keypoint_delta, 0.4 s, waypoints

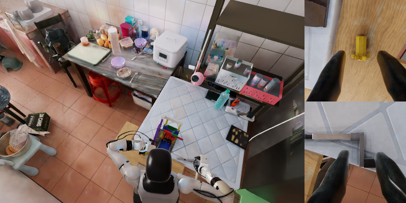R 339 1139 263, 6 87 49, 99 2 -16, 32. L -33 1143 361, 16 99 -1, -18 2 -98, 43. Camera 1199, 1 82 57, 100 -2 0

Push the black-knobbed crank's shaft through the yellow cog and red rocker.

R501501499496500500505500498 L500500500499500496500500504
